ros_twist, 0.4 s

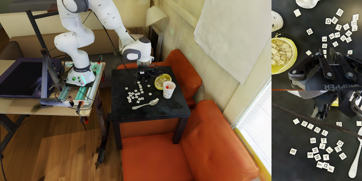R 453 -73 86, 0 1 -100, -98 -21 0, 25. Camera 445 -964 888, -3 71 -70, 100 5 0

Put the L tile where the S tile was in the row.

twist: {linear: {x: 0.001, y: 0.001, z: -0.001}, angular: {x: 0.00, y: 0.00, z: 0.00}}
gripper: {position: 0.025}
